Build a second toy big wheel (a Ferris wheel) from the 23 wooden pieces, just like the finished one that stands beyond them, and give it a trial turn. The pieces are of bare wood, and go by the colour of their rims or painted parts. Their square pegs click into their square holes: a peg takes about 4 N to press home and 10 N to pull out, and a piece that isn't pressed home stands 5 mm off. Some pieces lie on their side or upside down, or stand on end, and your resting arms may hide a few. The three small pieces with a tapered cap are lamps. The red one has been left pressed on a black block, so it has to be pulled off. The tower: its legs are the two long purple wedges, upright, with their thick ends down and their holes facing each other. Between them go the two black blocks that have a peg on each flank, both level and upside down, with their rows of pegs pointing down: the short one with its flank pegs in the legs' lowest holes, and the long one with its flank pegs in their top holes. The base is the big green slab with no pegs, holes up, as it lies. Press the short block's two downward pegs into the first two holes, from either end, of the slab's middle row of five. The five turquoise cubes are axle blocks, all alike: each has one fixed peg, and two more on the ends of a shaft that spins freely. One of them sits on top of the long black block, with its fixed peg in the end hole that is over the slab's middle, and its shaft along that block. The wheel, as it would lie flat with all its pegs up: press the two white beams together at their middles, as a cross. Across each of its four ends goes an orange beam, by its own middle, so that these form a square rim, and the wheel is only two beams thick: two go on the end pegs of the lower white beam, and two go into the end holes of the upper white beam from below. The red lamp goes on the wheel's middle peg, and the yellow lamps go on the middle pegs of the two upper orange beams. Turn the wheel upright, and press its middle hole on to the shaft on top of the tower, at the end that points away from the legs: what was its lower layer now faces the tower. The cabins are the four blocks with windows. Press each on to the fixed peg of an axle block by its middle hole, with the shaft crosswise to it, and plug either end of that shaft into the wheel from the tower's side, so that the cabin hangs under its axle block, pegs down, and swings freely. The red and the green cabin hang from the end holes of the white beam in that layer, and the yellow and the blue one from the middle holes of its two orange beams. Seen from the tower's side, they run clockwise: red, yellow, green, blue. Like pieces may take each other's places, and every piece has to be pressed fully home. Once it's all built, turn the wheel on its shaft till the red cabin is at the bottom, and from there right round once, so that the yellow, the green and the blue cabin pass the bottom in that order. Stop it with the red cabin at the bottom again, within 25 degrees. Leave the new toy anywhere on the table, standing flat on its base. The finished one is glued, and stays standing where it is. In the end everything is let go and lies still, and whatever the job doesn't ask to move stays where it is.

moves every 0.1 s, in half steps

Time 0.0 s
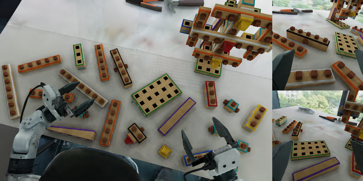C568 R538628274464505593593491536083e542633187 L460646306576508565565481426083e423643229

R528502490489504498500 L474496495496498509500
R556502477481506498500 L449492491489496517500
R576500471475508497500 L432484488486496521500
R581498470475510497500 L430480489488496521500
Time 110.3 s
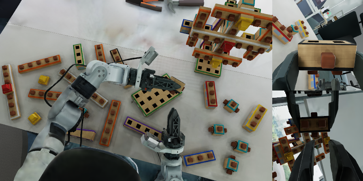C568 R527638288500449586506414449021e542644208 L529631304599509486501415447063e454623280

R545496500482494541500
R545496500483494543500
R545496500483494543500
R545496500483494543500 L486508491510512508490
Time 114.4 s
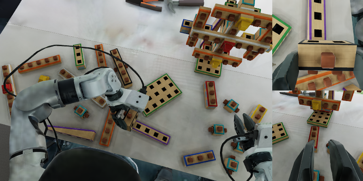C568 R571638283494530595600500506021e562615196 L496657284535584458462472412063e441609281

hold
L500502502
L501502506502502502490
L501508504
L500512500
L500514498
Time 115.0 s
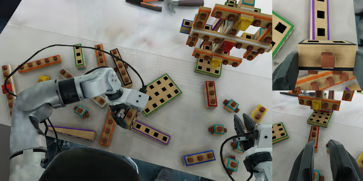C568 R571638283494530595600500506021e562615196 L496658285535584459462473411063e441610281

L500514498
L500510500
L498504500
L498504500
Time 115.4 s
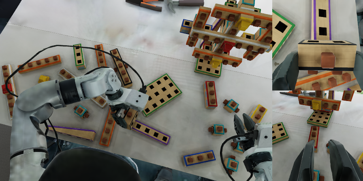C568 R571638283494530595600500506021e562615196 L496659285536584459462473412063e441610281

L497504503
L495506505
L495506505
L497504505
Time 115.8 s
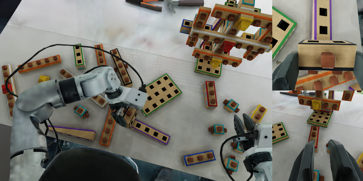C568 R571638283494530595600500506021e562615196 L495659286536584459462473412063e441610281

L495504505
L497506503
L496506501
L498506498514502507490
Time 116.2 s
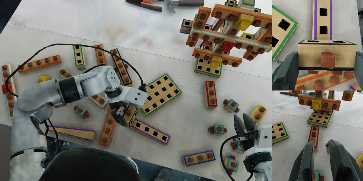C568 R571638283494530595600500506021e562615196 L495659287535584459461473412063e441610282

L499508496527502512490
L497508495536502517490
L497508495539502518490
L496508493539504518490
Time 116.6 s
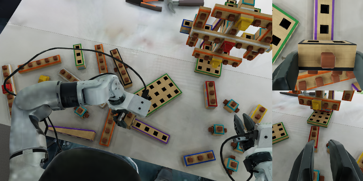C568 R571638283494530595600500506021e562615196 L495660286528593477462489408063e442608282

L497506495539504520490
L500504490525502513490
L499504488512500508490
L500502492
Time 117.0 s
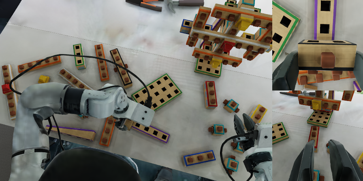C568 R571638283494530595600500506021e562615196 L495661285521597491461500408063e445607283

L501502494
L501502494
L503502493
L503502493
L501502494
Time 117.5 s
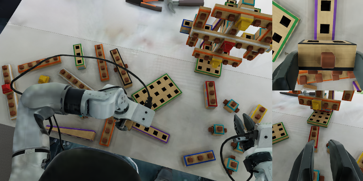C568 R571638283494530595600500506021e562615196 L495661285521597491462500408063e445607283

L501502494
L501500496
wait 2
L500504498
L498508498
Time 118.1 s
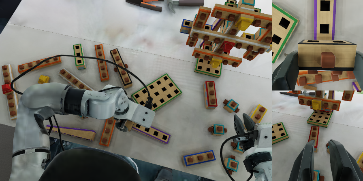C568 R571638283494530595600500506021e562615196 L496661284521597491461500408063e445608283

L496510499498500502490
L493514497
L489518496497498505490
L487520497495498507490
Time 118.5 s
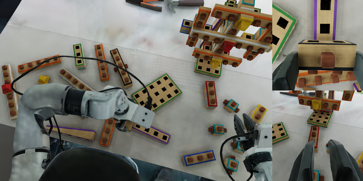C568 R571638283494530595600500506021e562615196 L495662284521597490461499408063e445608283

L489516496495498507490
L489514496497498505490
L489514496
L493508497498500502490
L498504500500500500490
L498504498
L498504498
L498504498
L498504498
L498504498
L498504498
L498504498
L498504498
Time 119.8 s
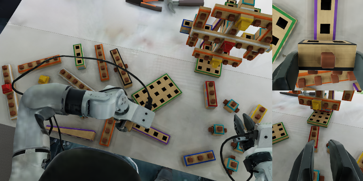C568 R571638283494530595600500506021e562615196 L495662284521597490461499408063e445608283

L495504497498500502504
L493504495
L491510496497498505500
L487516495497496505500
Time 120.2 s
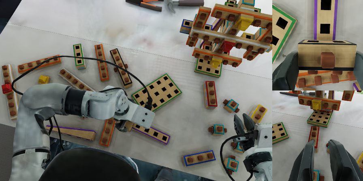C568 R571638283494530595600500506021e562615196 L495662284521597490461499408063e445608283

L485518495495496507500
L487518495495496507500
L487518495495496507500
L493508497498498502500
L500500500500502500500
hold
L498504498
L498504498
L498504498
L498504498
L498504498
L498504498
L498504498
L498504498500500500490
L498504498
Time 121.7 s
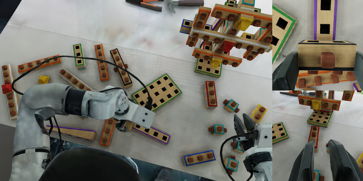C568 R571638283494530595600500506021e562615196 L496662284521597490461499408063e445608283

L498504498
L498504498
L498504498
L498504498
L498504498
L498504498
L498504498
L498504498
L498504498
L498504498
L498504498
L498502498498500500520
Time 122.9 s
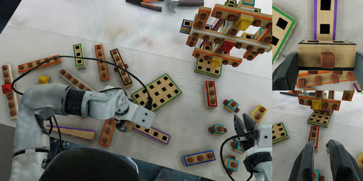C568 R571638283494530595600500506021e562615196 L496662284521597490461499408066e445608283

L500502498500500500520
L497494503500500500513
L497484505
L490454510502498498500
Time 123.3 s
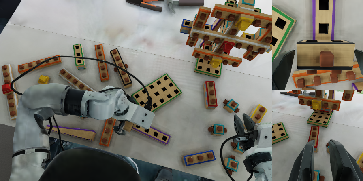C568 R571638283494530595600500506021e562615196 L495661284521597489460499408082e444607282

L485426514501496496500
L483428526502486483460
L487446532500480471460
L490456537500476463460
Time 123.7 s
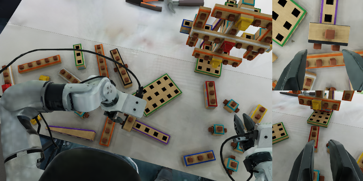C568 R571638283494530595600500506021e562615196 L491652287529595491468501405048e437603281

L495454540502476461479
L497456542503476460492
L495458544503476460500
L493464544503476460500
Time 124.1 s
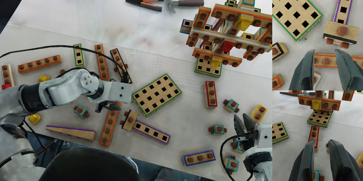C568 R571638283494530595600500506021e562615196 L489646294552585497485506401028e426606275

L492468547504474462500
L492476547504474462500
L492484549505474460500
L490496549505474460500
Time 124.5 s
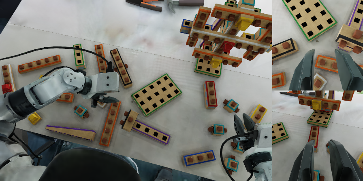C568 R571638283494530595600500506021e562615196 L486646301569572506503506400028e420609269

L489500552505472460500
L487508554506472462500
L485514554508472461500
L487518550508474463500
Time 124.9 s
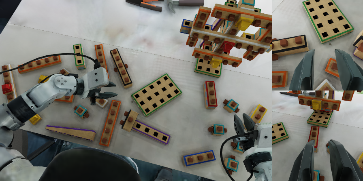C568 R571638283494530595600500506021e562615196 L483651308581556519521503402028e417616265

L489514543507478468500
L490508539507482476500
L492500528507488486500
L491502525506490489500
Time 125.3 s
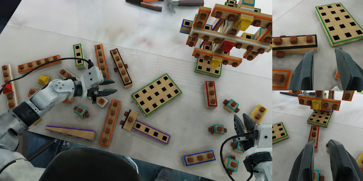C568 R571638283494530595600500506021e562615196 L482654313585544528530501405028e418622263

L490504521504490489500
L492506518504490489500
L492504518504492489500
L492502518504492489500
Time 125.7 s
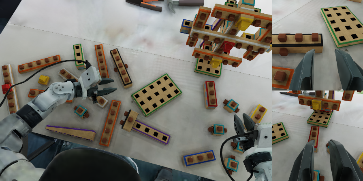C568 R571638283494530595600500506021e562615196 L481656316586538533536499407028e419625262

L492504518502492491500
L491504514502494491500
L494500510503496495500
L495496507
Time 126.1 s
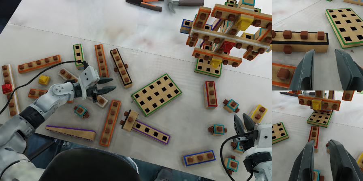C568 R571638283494530595600500506021e562615196 L480658318587535535539498408028e420627261

L497494505
L497494503
L497494503
L498494502
L498494502
L498496500
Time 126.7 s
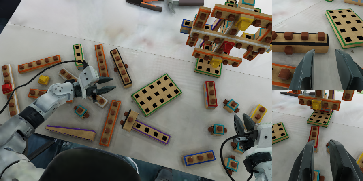C568 R571638283494530595600500506021e562615196 L480657318587534536539499408028e420627261

hold
hold
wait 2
L519506510
L533510517
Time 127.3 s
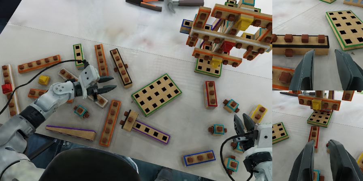C568 R571638283494530595600500506021e562615196 L481657318587533536538499408028e420627262

L537516518498502500500
L527520512
L523518509
L520516508
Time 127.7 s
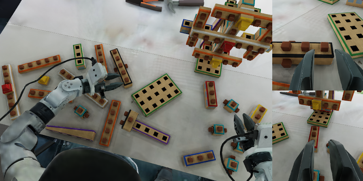C568 R571638283494530595600500506021e562615196 L487658322587533536538499408028e425630265

L520512506
L517512504
L517510504
L517510504
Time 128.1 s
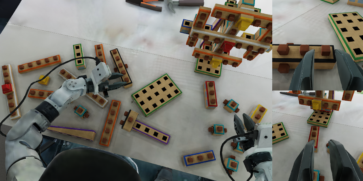C568 R571638283494530595600500506021e562615196 L489660323587534536538499408028e428631267

L517508502
L513506501
L508504500
L506502499498502500473
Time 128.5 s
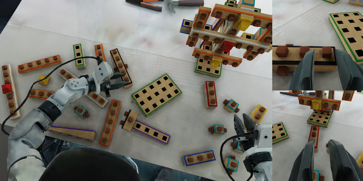C568 R571638283494530595600500506021e562615196 L490661323587534536538499408020e429631267

L507502496498502500473
L507502496500502500487
L507502496500502500488
L505502497500502500488
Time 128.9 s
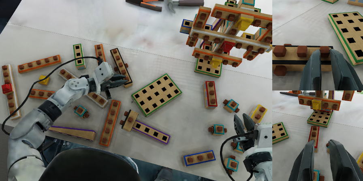C568 R571638283494530595600500506021e562615196 L491661323587534535538499407013e429631267

L503502497
L504502499
hold
hold
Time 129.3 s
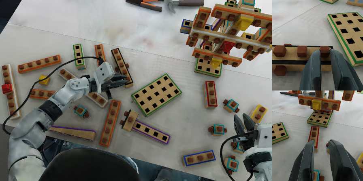C568 R571638283494530595600500506021e562615196 L491661323588534535537499407013e429631267

hold
hold
L493478495500496500490
L488454490502494502490
L469448472510486498490
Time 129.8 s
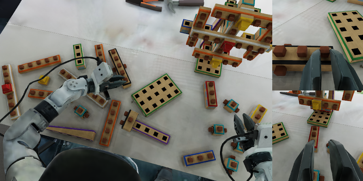C568 R571638283494530595600500506021e562615196 L489659321585536537540500408013e425629265

L458448460517478492490
L464458459517480492490
L467450462521480491490
L459450462525478490490
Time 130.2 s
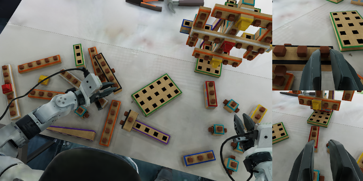C568 R571638283494530595600500506021e562615196 L481656314580534549550505414013e416626257

L460456466521480491490
L464450465523480491490
L457450462525476492490
L459458464521480495490
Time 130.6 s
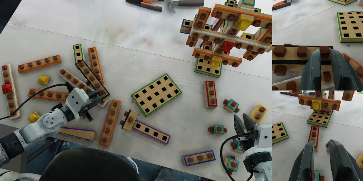C568 R571638283494530595600500506021e562615196 L472652306572528563563512423013e409620247

L462452465525480494490
L454454461525478494490
L461462462521482495490
L468458466521484493490
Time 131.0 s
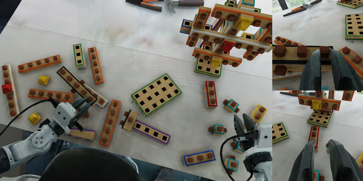C568 R571638283494530595600500506021e562615196 L463648299562521575573519434013e406613240

L469462470519484494490
L471472470516486497490
L478474474516490497490
L485480479512494497490
